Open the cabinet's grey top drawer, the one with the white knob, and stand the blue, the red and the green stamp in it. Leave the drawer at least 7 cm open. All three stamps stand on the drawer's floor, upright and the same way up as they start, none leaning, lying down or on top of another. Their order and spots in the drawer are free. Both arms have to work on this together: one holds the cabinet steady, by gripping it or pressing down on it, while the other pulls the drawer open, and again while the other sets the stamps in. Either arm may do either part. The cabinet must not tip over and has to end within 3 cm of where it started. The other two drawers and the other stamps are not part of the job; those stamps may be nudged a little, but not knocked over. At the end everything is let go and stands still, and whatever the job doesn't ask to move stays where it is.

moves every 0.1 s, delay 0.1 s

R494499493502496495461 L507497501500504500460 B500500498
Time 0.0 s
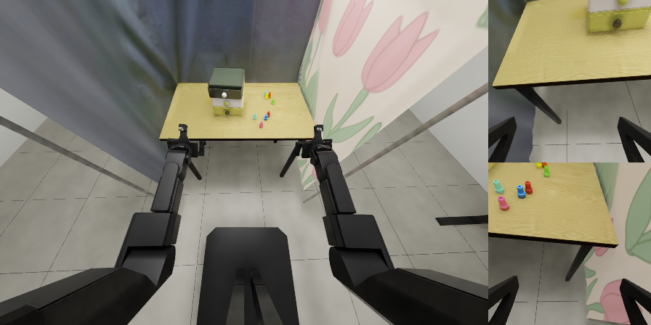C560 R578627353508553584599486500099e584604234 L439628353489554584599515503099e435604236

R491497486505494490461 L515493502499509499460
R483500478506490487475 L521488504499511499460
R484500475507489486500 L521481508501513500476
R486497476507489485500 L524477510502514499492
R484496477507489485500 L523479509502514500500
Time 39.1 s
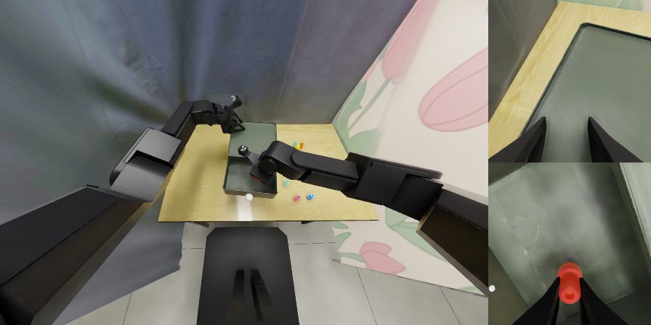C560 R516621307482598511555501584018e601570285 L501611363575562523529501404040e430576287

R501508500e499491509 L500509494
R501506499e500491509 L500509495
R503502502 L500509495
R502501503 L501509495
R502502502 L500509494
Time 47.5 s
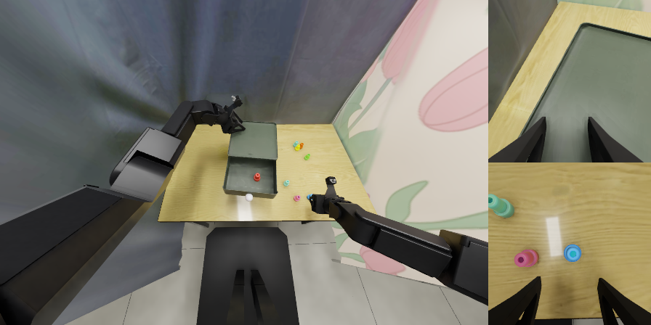C560 R582648290501589546600501495055e633566235 L502611363575562523529501404040e430576288

R504498500 L500509495
R504498500 L500509495
R504498500 L500509495
R503498500 L500509495
L500509495
L500509495
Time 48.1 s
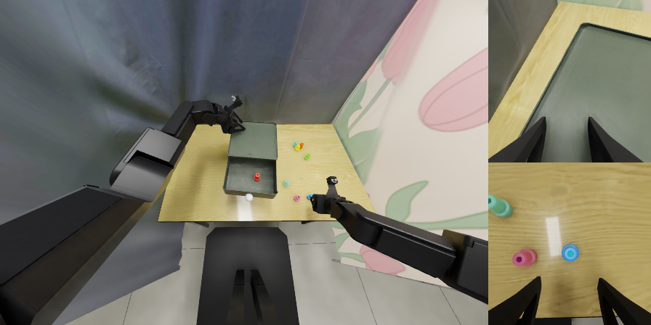C560 R583647290501589546600501495055e634566235 L502611363575562523529501404040e430576288

L500509495
L500510495
L500509495
L500509494
L500509495
R500505503 L500509495
R500510506 L500509495
R501517510 L500509495
R501521514 L500509495
R498517513 L500509495
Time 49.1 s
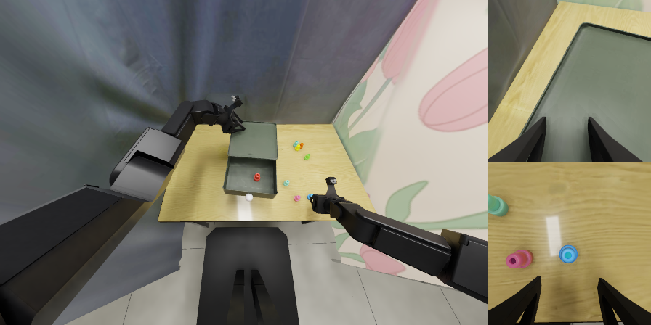C560 R583652292501589546600501496055e633567236 L502611363575562523529501404040e430576288

R499514511 L500509495
R499513509501501499500 L500509495
R498512510 L500509495
R495510508 L500509495
R497509508 L500509495
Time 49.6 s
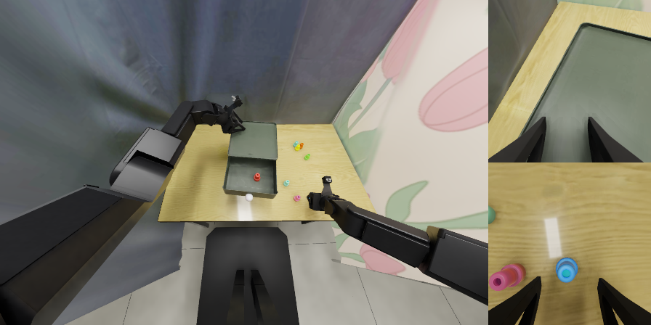C560 R584657295502589546600500495055e631570237 L502611363575562523529501404040e430576288

R498507508 L500509495
R497507508 L500509495
R496508508 L500509495
R496508507 L500509495
R496506506 L500509495
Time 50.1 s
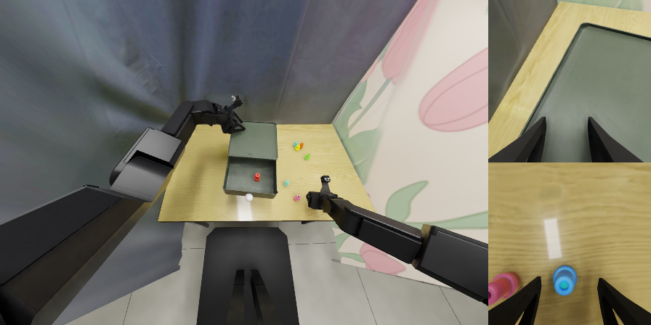C560 R584659297503588547600500495055e629571238 L502611363575562523529501404040e430576288

R496503505 L500509495
R495502505 L500509494
R494502504 L500509495
R494502504 L500509495
R494502504 L500509495
R496502502 L500509495
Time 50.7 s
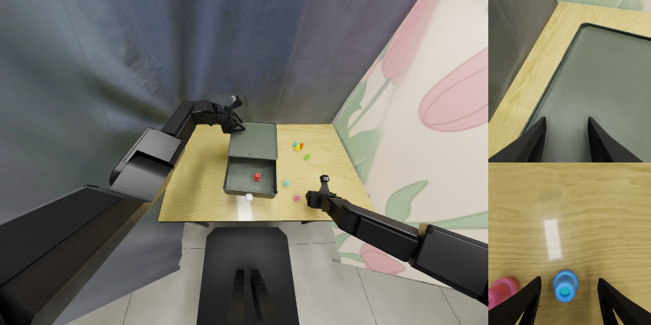C560 R584660298502588547600501494055e629572238 L502611363575562523529501404040e430576288

R499502499 L500509495
R499502499 L500509495
L500509495
L500509495
L500509495
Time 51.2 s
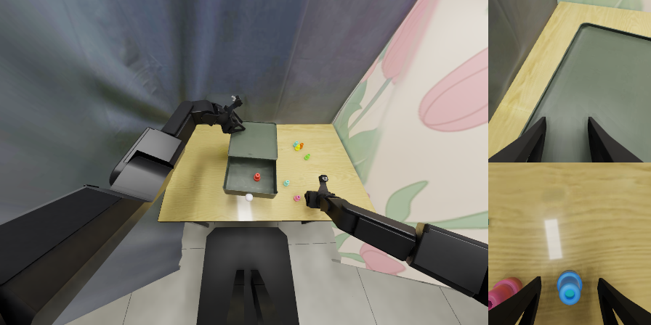C560 R583660298502588547600500495055e628573239 L502611363575562523529501404040e430576288

L500509495
L500509495
R500500500500500500460 L500509495
R500500500500500500460 L500509495
R500500500500500500469 L500509495
R500500500500500500489 L500509495
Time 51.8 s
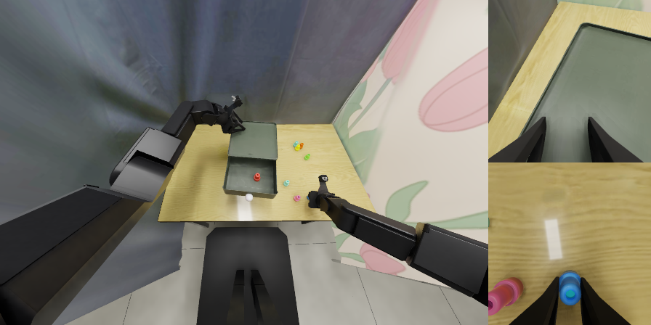C560 R583660298502588547600500495018e628573239 L502611363575562523529501404040e430576288

R500500500500500500492 L500509495
R500500500500500500492 L500509495
R500500500500500500492 L500509495
L500509495
L500509495
R500491500 L500509495
R500482500 L500509495
R497464502 L500509495
R499450503502498500490 L500509495
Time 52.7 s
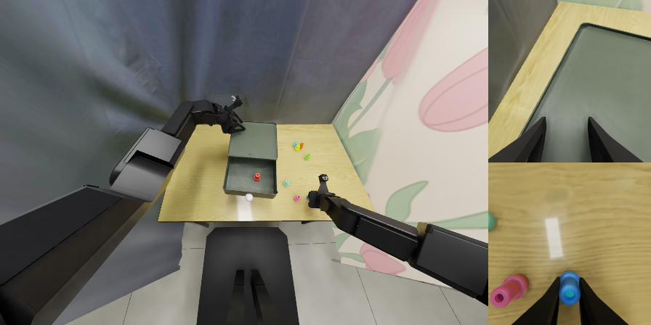C560 R582655297503589545600500493018e630571240 L502611363575562523529501404040e430576288

R485442507504493501490 L500509495
R471443507505489502490 L500509495
R459447506506486503490 L500509495
R458451504506485503490e501495512 L500509495
R458453503505485503490e498497514 L500509495
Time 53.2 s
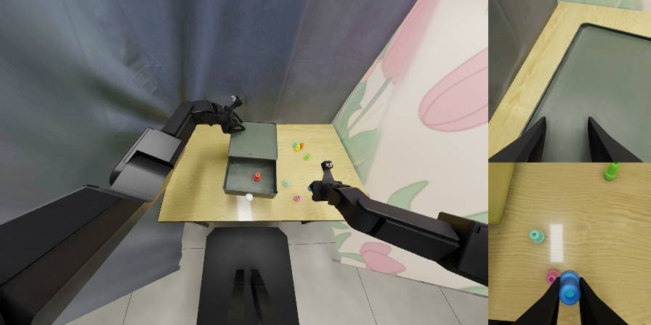C560 R570629301494585552599500512018e633564246 L502611363575562523529501404040e430576288

R458454503505486503490 L500509495
R454454505506485503490 L500509495
R450456505505484504490 L500509495
R453467504504486504490 L500509495
R462475504504488503490 L500510495
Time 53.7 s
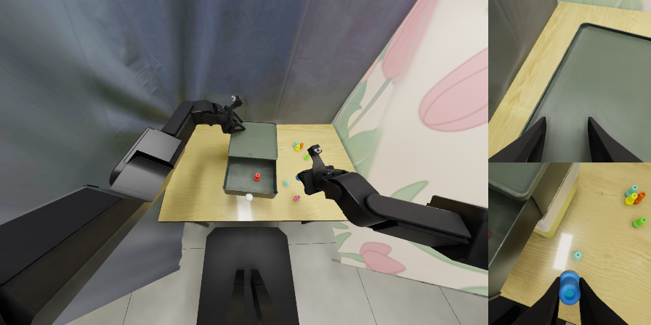C560 R552610304480581555594500533018e630563255 L502611363575562523529501404040e430576288

R465482501502488502490 L500509495
R477486502502492501490 L500509494
R474488503501493501490e486510512 L500509495
R468491502501490500490e482513514 L500509494
R460489507502489503490 L500509495
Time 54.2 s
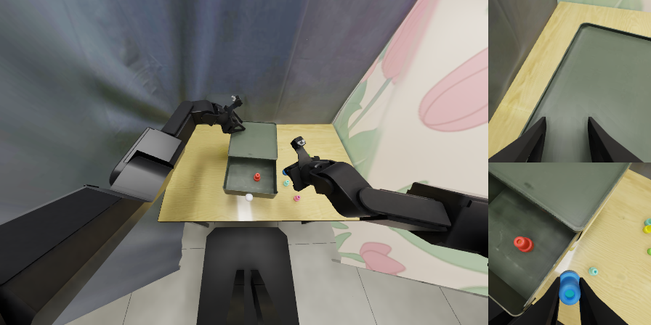C560 R537603304470579553586500550018e624565265 L502611363575562523529501404040e430576288

R477491509502494501490 L500509495
R479499508500494500490 L500509495
R470504504499491500490 L500509495
R463503506500490500490 L500509495
R474502505500493500490 L500509495
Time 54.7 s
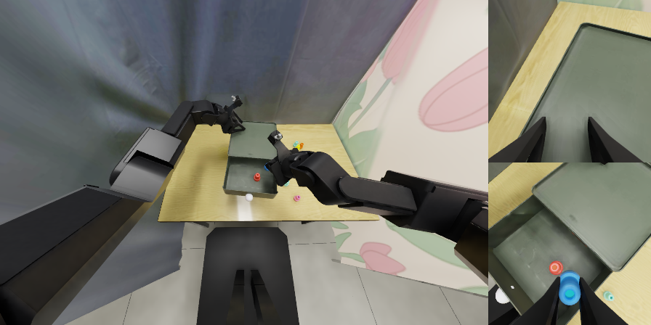C560 R518599308458577548575500566018e613569274 L502611363575562523529501404040e430576288

R477505505499493499490 L500509495
R471508505499491499490 L500509495
R463507507499490499490e473509515 L500509495
R474506505499493499490e480508509 L500509495
R481509507498496499490 L500509495
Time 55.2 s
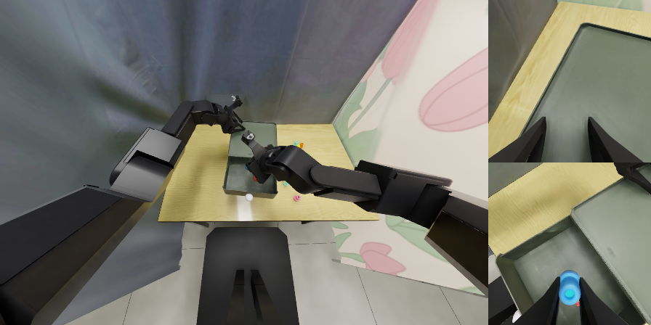C560 R503601308451578540563500578018e603572282 L502611363575562523529501404040e430576288

R482511508498495499490 L500509495
R481511510499496498490 L500509495
R482509506498496498490 L500509495
R487509503498497498490 L500509495
R494511503499499498490 L500509495
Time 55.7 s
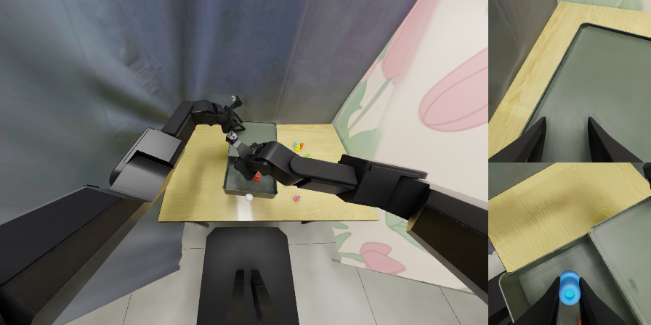C560 R495605311450580534557500582018e596573286 L502611363575562523529501404040e430576288

R497512501498499498490 L500509495
R499512500498500498490 L500509494
R498510500498500498490 L500509495
R498509499 L500509495
R498509500498499498490 L500509495
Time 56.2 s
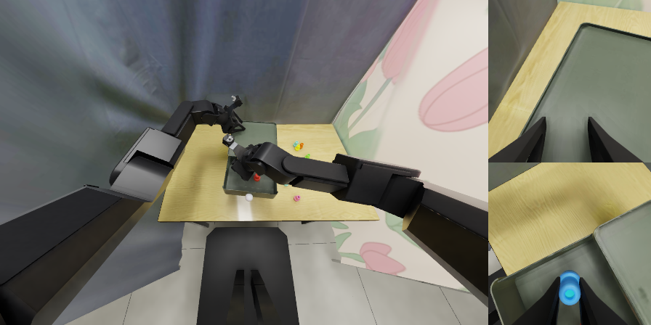C560 R494609311452582532556500583018e593573287 L502611363575562523529501404040e430576288

R499509500 L500509495
R498506500 L500509495
R499503500 L500509495
R500502499 L500509495
L500509495
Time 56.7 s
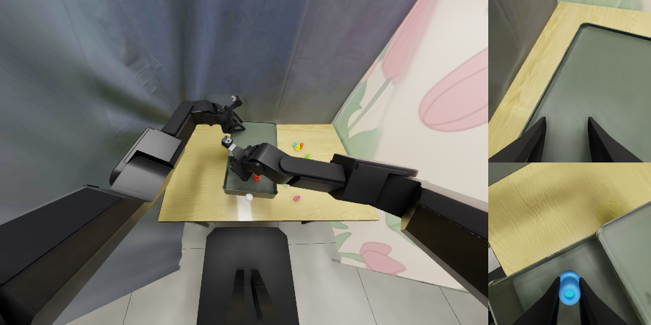C560 R494611311453583531555500583018e592573288 L502611363575562523529501404040e430576288

R500502499 L500509495
R500502499 L500509495
L500509495
L500509495
L500509495
L500509495
L500509495
L500509495
L500509495
R500504500499500499490 L500509495
R500507500498500497490 L500509494
R500512502497501496490 L500509495
R500515503497501495490 L500509495
R501510504498501496490 L500509495
R501508504 L500509495
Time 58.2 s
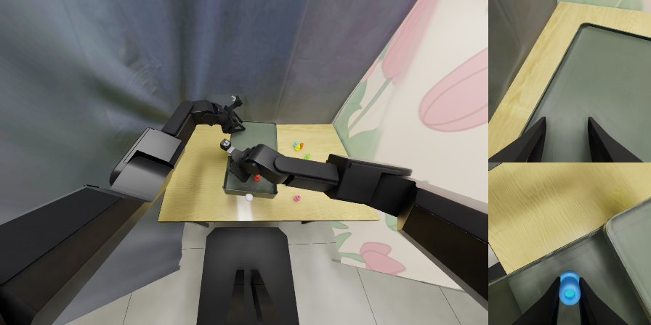C560 R494617311459587527556501583018e590574288 L502611363575562523529501404040e430576288

R501508504500500498490 L500509495
R501510503 L500509495
R500508502499500499490 L500509495
R500506502 L500509495
R500507502 L500509495
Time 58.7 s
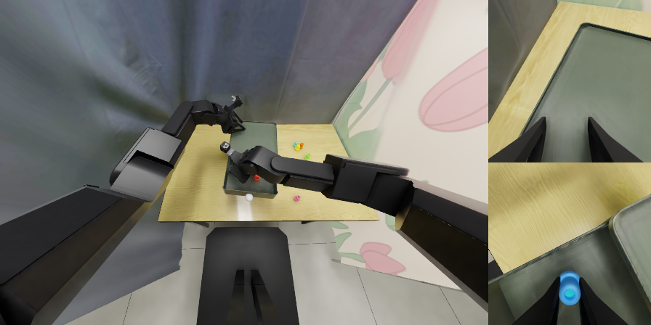C560 R494620312461588525555501583018e589574288 L502611363575562523529501404040e430576288

R500506501 L500509495
R500506499 L500509495
R500507499 L500509495
R500506498 L500509495
R500504497 L500509495
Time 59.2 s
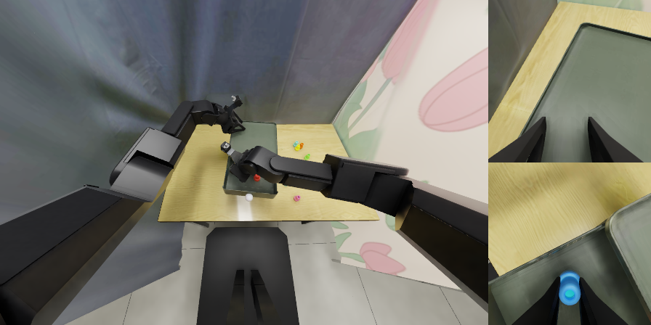C560 R494622313461588526556500583018e589574288 L502611363575562523529501404040e430576288

R500503496 L500509495
R499503497 L500509495
R500503497 L500509495
R500503496 L500509495
R500502497 L500509495
L500509495
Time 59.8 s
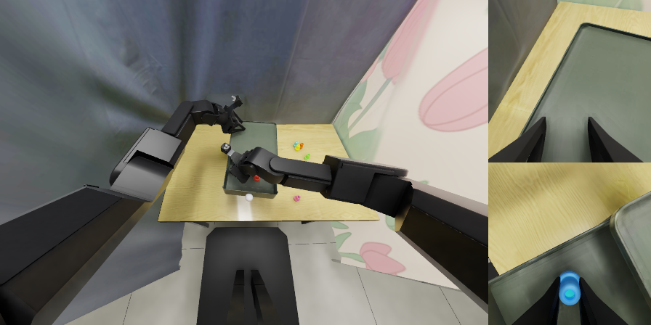C560 R494623312461588525556501583018e589575288 L502611363575562523529501404040e430576288

L500509495
L500509495
L500509495
L500509495
L500509495
R500501500500500499519 L500509495
R500501500500500499519 L500509495
R499500500500500500515 L500509495
L500509495
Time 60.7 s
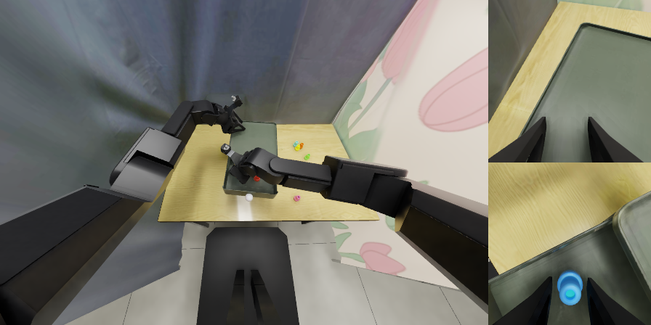C560 R494623312461588526556500583035e589575288 L502611363575562523529501404040e430576288

L500509495
L500509495
L500509495
R500491501 L500509495
R500482500 L500509495
R500464502 L500509495
R501449505 L500509495
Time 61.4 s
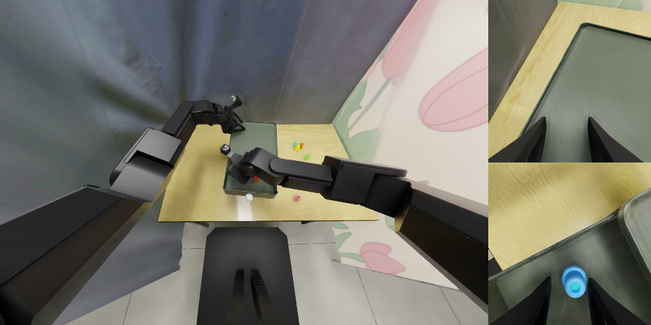C560 R495620309464590523555501583035e590574288 L502611363575562523529501404040e430576288

R514453509504504503500 L500509495
R528468506503507503500 L500509495
R540483501501509500500 L500509495
R543489501501510500500 L500509495
R538492497501509501500 L500510495
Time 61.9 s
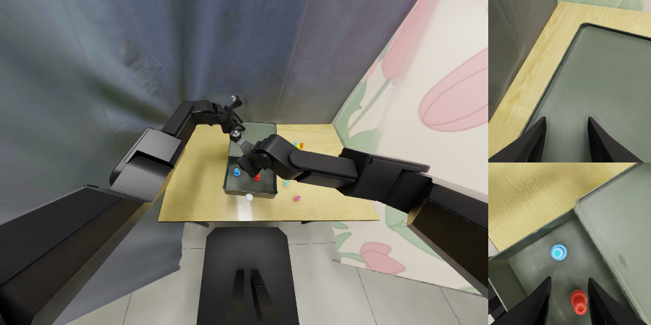C560 R504606311464589529563500578035e597569288 L502611363575562523529501404040e430576288

R540495497501510500500 L500509495
R528496499501506500500 L500509495
R528496500500506500500e523489490 L500509495
R535495501500509501500e527487487 L500509494
R544496500501510499500 L500509495
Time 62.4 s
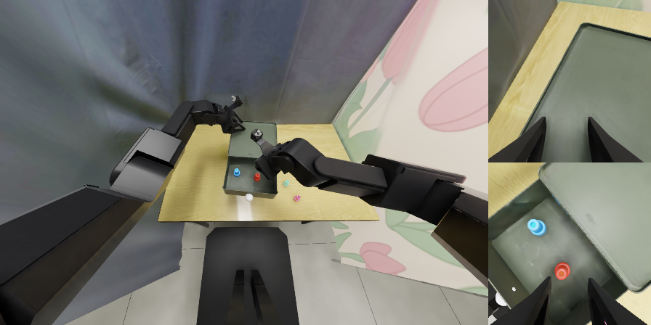C560 R521604310468589534574501567035e609567281 L502611363575562523529501404040e430576288

R530498499500506499500 L500509495
R525499501500506501500 L500509495
R533500506501510501500 L500509495
R545504505501512499500 L500509495
R532503503500508499500 L500509495
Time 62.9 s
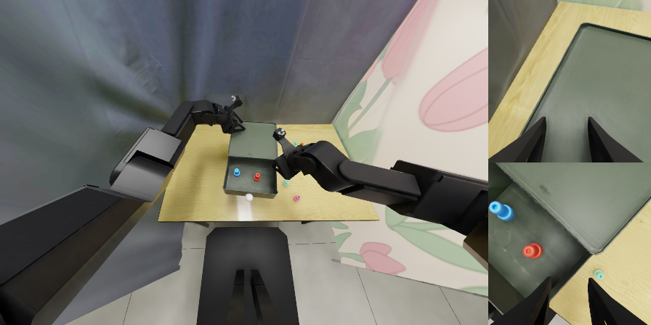C560 R534605310473588538582500558035e619563274 L502611363575562523529501404040e430576288

R526505507500507500500 L500509495
R528508513501509501500 L500509495
R540514514500512499500 L500509495
R533512511499509498500 L500509495
R528512514500509498500 L500509495
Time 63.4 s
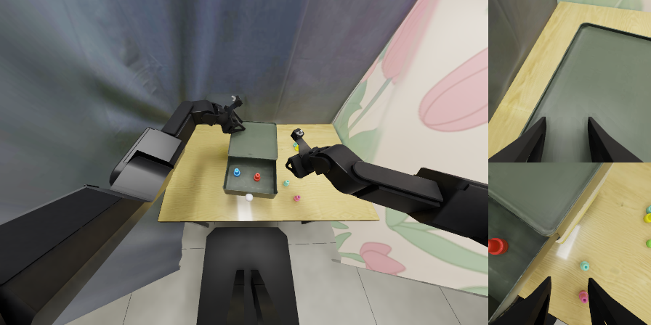C560 R548610314479589541589501545035e627561266 L502611363575562523529501404040e430576288

R527515519501510499500 L500510494
R534522521499511498500 L500509495
R528516515499509498500 L500509495
R529514517500509498500e503503491 L500509495
R528517520501509499500 L500509495
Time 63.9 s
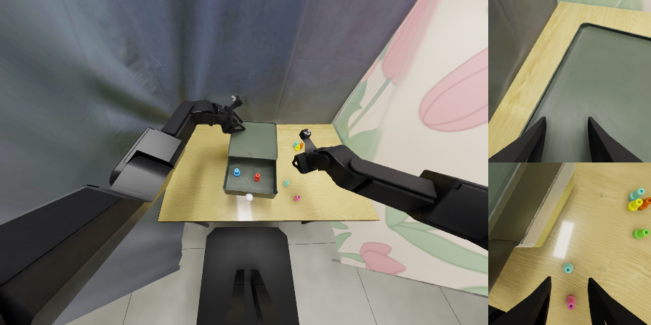C560 R556617320483589543594501535035e628561263 L502611363575562523529501404040e430576288

R533523523500512499500 L500509495
R525516515499509499500 L500509495
R522515516500508500500 L500509495
R522518519501509501500 L500509495
R529523522500511499500 L500509495
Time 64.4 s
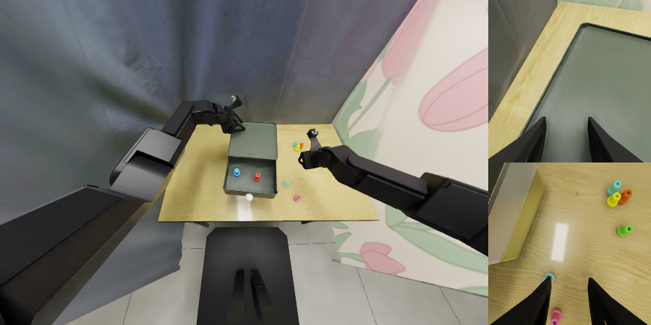C560 R568626329490588546598500520035e628563260 L502611363575562523529501404040e430576288

R522516514499508499500 L500509495
R522515515499508500500 L500509495
R523518519500509500500 L500509495
R529522522500512499500 L500509495
R522515515500508500500 L500509495
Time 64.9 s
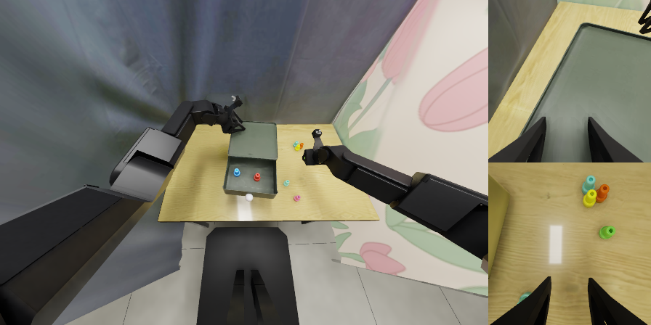C560 R576635336496588546600500509035e626566261 L502611363575562523529501404040e430576288

R521512515500507500500 L500509495
R522513516500508500500 L500509495
R522513517501509500500 L500509495
R518509515501507500500 L500509495
R515505513501506500500 L500509495
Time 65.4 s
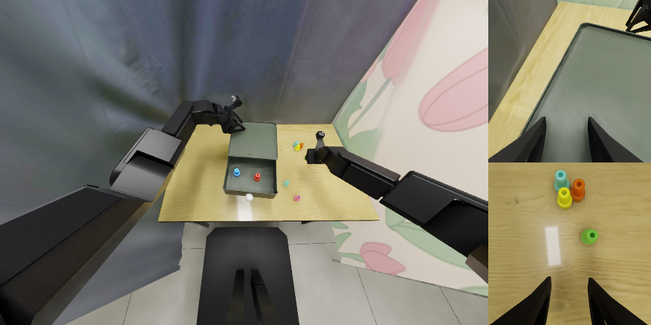C560 R584643341501589546600499498035e623569262 L502611363575562523529501404040e430576288

R512503513501505500500 L500509495
R510499514501504501500 L500509495
R510498514502504501500 L500509495
R510496514503504500500e497503502 L500509495
R509497513502503500500 L500509495
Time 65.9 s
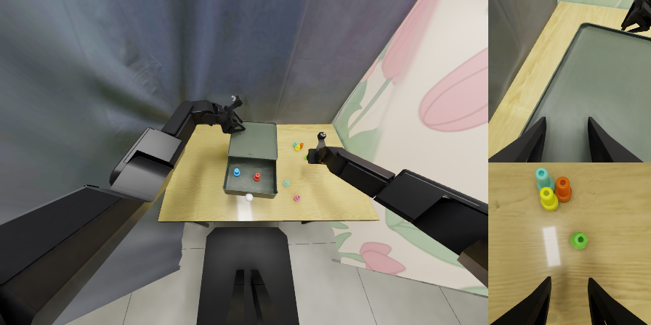C560 R589647344504589546600499492035e621571263 L502611363575562523529501404040e430576288

R507499511501503500500 L500509495
R509501509501504500500 L500509495
R507497509 L500509495
R505494509 L500509495
R504493508 L500509495
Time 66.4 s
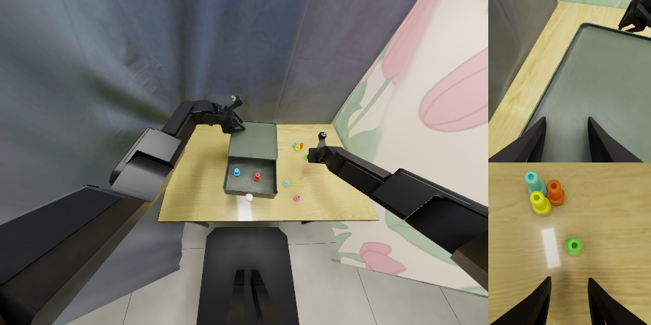C560 R590649345505589545599499490035e619572264 L502611363575562523529501404040e430576288

R504493508 L500509495
R504493508 L500509495
R504493508 L500509495
R503495507 L500509495
R502496504 L500509495
R502499501 L500509495
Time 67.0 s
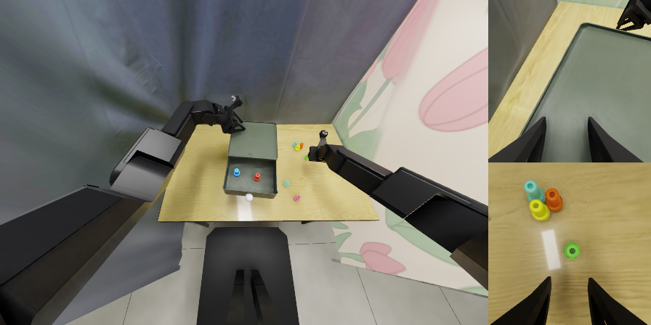C560 R591647347506588546599499489035e620571264 L502611363575562523529501404040e430576288

L500509495
L500509495
L500509495
L500509495
R501505503500500500521 L500509495
R501510506499500500521 L500509495
R502518510499500500511 L500509495
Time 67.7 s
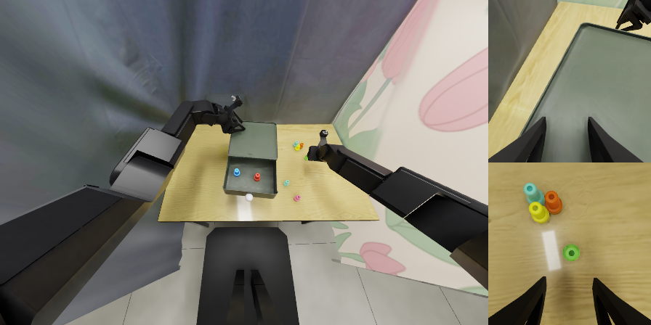C560 R591648347506588547599500489050e619571264 L502611363575562523529501404040e430576288

R499521511 L500509495
R501519505 L500509495
R502516503 L500509495
R502514505 L500509495
R499513505 L500509495
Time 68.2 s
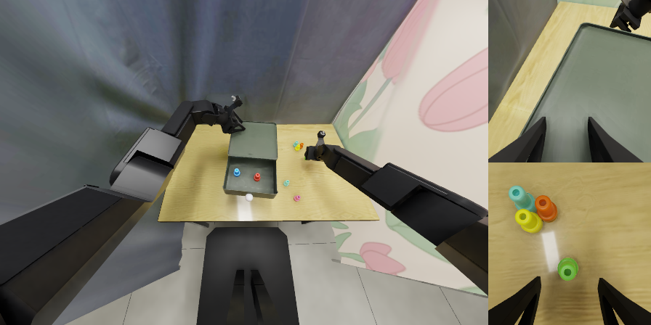C560 R593654352505588547599500489055e615573268 L502611363575562523529501404040e430576288

R497512503 L500509495
R498511501 L500509495
R498509501 L500509495
R497509501 L500509495
R496510502 L500509495
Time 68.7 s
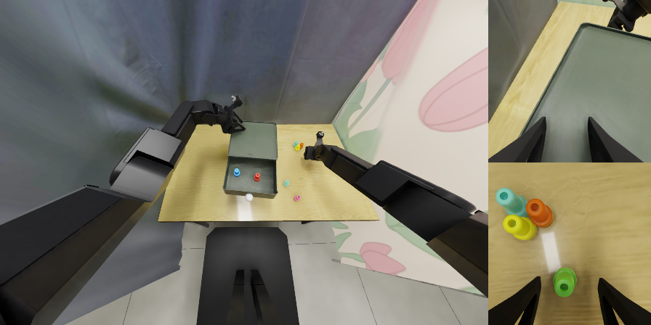C560 R594658355506588547599500488055e612574271 L502611363575562523529501404040e430576288

R496510501 L500509495
R496508499 L500509495
R497505498 L500510495
R496504498 L500510494
R495503498 L500509495
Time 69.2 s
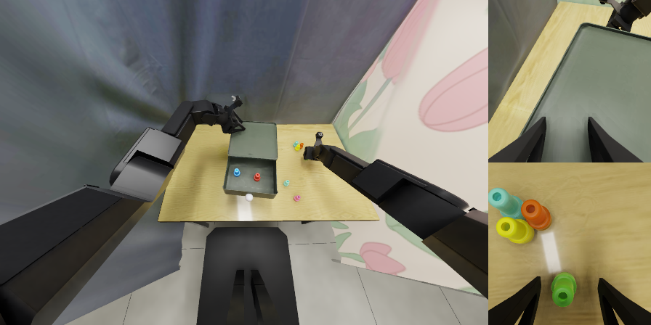C560 R594660356506588547599500488055e610575272 L502611363575562523529501404040e430576288

R495503498 L500509495
R495503498 L500509495
R496502499 L500509495
R496502500 L500509495
R497501500 L500509495
L500509495
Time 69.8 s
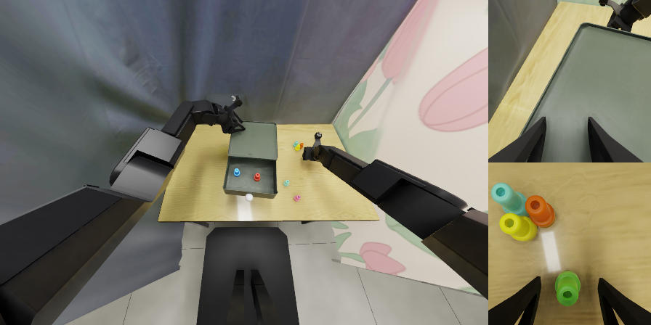C560 R593660355505588547599500489055e610575272 L502611363575562523529501404040e430576288

L500509495
L500509495
L500509495
R501500500499500500460 L500509495
R501500500500500500460 L500509495
R501500500500501500468 L500509495
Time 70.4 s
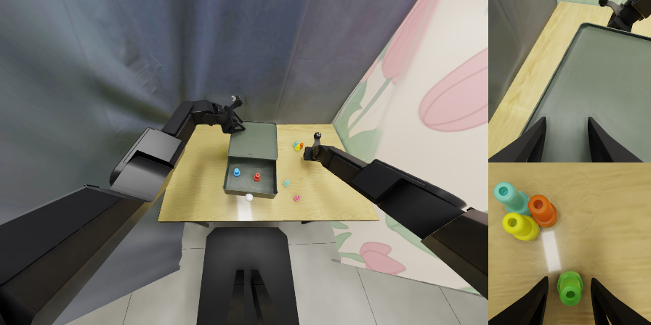C560 R592660355505588546599500489021e610575272 L502611363575562523529501404040e430576288

R502501499500500500489 L500509495
R500501499500500501492 L500509495
R502501499499501500492 L500509495
R502501499500501500492 L500509495
L500509495
L500509495
R501493496 L500509495
R500484493 L500509495
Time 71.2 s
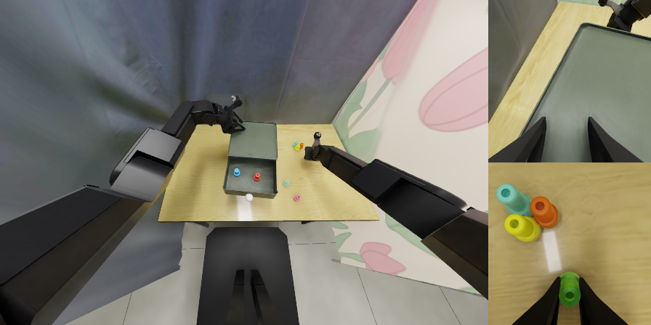C560 R592660355506589546599500488018e612574271 L502611363575562523529501404040e430576288

R496466488 L500509495
R496456482501498500490 L500509495
R484449479504491502490 L500509495
R472448477505486503490 L500509495
R463452472506482502490 L500509495
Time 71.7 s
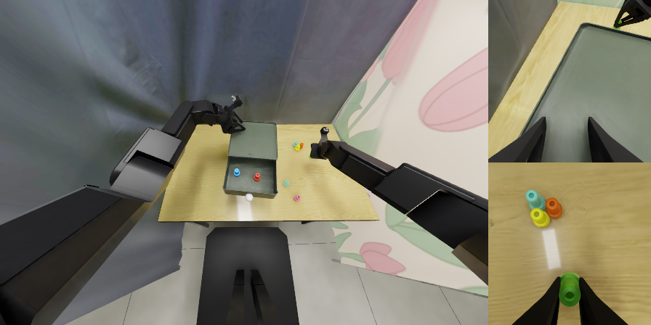C560 R589640346502588547600501495018e622568264 L502611363575562523529501404040e430576288

R459455471507480502490e520489477 L500509495
R458459467505479503490e518489479 L500509495
R458460466505480503490 L500509495
R463455470506481502490 L500509495
R461456469506480502490 L500509495
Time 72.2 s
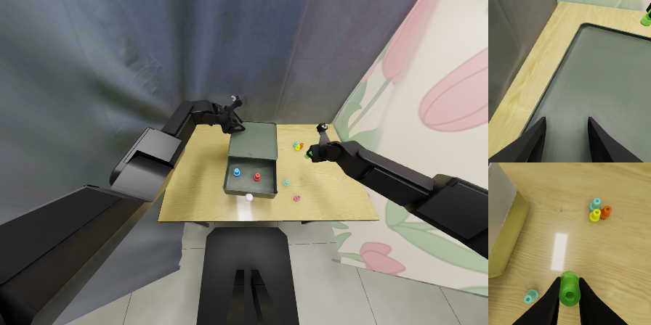C560 R573621334484584552597503525018e631562256 L502611363575562523529501404040e430576288

R459462468505479502490 L500509495
R457467468504479502490 L500509495
R462474475504482501490 L500509495
R466477482504483501490 L500509495
R473482487503486501490 L500509495
